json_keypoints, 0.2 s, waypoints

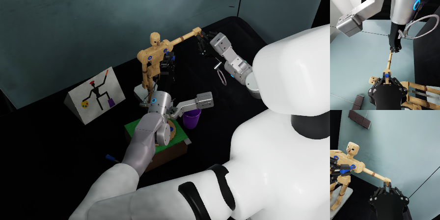R 568 -129 251, 99 14 0, 12 -85 52, 9. L 530 1 251, 77 -61 17, 1 -26 -97, 12. Camera -246 435 1118, 55 -29 -79, -46 -89 1
{"right": {"points": [449.6, -145.9, 251.3, 566.7, -116.8, 243.7, 570.2, -141.3, 258.7]}, "left": {"points": [437.6, 74.5, 230.8, 530.5, -3.0, 236.2, 530.1, 5.2, 266.7]}}

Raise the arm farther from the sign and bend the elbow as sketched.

{"right": {"points": [449.7, -146.1, 251.5, 566.8, -117.7, 244.2, 570.1, -140.4, 258.2]}, "left": {"points": [444.9, 75.0, 231.5, 537.9, -0.7, 242.6, 537.6, 4.6, 262.4]}}
